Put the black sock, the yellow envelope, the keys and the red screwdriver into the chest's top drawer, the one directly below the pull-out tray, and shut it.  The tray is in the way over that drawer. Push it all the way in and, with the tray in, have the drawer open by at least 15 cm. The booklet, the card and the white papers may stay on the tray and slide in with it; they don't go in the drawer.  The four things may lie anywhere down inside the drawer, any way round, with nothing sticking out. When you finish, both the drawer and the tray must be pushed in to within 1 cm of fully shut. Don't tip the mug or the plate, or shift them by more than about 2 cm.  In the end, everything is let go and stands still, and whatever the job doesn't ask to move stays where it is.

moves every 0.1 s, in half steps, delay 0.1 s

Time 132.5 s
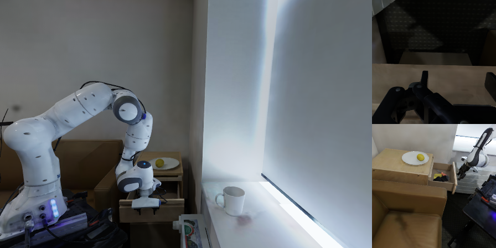C508 R447669498498596527400500493077e437509446

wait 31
R499500508
R497500516502500500500
R498500524
R499500530
R503502533504500501500
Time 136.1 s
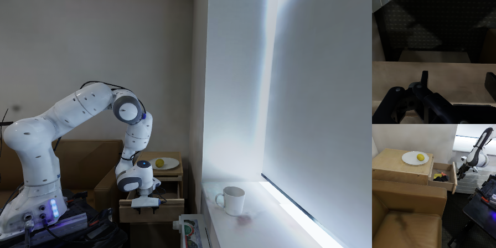C508 R446668500498596528400500493077e437509446

R504504537
R506506537
R506508537504504501500
R504512539
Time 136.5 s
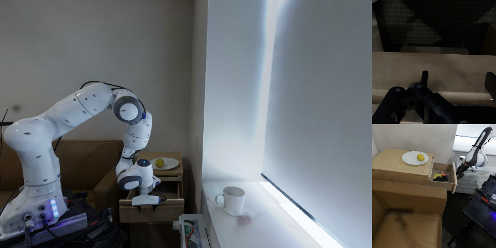C508 R446667504498596529400501492077e436509448

R503514541
R503516557506504501500
R501516581510504502500
R498516619514504502500
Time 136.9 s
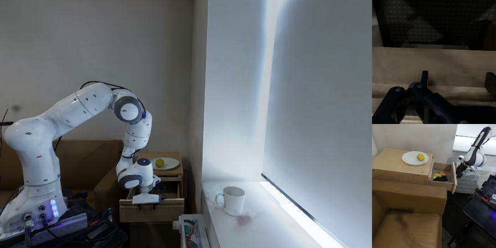C508 R446667507498595530400501492077e436510450

R495516651518504503500
R494516673522502504500
R494518685522502504500
R493518687524502504500
